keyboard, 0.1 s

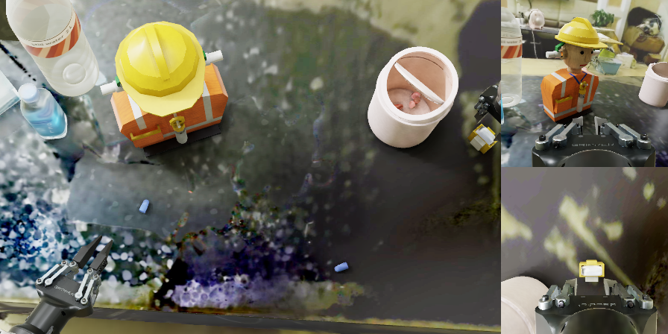R 427 1149 442, 6 100 6, 65 1 -76, 40. L -227 1041 212, 42 34 84, 91 -16 -39, 18. Camera 1231, 0 95 31, 100 0 0

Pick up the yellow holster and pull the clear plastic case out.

R> a1
